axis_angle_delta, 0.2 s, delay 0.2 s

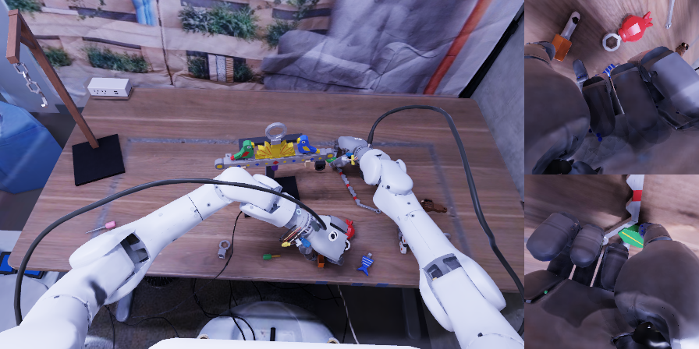R 719 -180 10, 10 23 -97, -95 33 -2, 21, tips -47 -150 238, -46 -179 238, -19 -135 143, 4 -133 146, 21 -137 140. L 372 -124 40, 34 -3 -94, 0 -100 3, 27, tips -80 148 216, -80 183 216, -35 141 113, -14 141 110, 7 145 107. Camera 30 10 881, 58 4 -81, 6 -100 0

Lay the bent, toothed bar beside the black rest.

right gripper: 0.0; index: 0.0 0.0 0.0; middle: 0.0 0.0 0.0; ring: 0.0 0.0 0.0
left position: -1.5 0.3 3.8; rotation: -0.39 0.71 0.58 9.6; gripper: 3.0; thumb: 0.0 0.0 0.0; index: 0.0 0.0 0.0; ring: 0.0 0.0 0.0; little: 0.0 0.0 0.0
